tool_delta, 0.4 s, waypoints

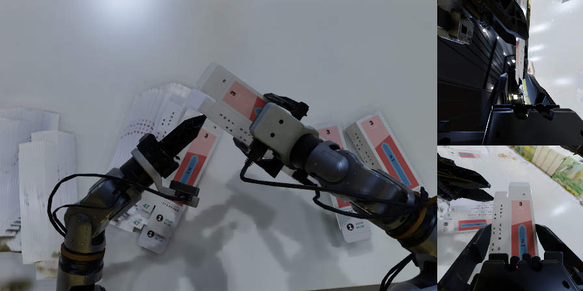R 53 757 233, -59 57 58, 57 -22 79, 74. L -29 748 228, 75 -8 65, -7 98 21, 28. Camera 916, 0 97 25, 100 0 0

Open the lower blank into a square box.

R499500500500500500490 L505509522510516499499
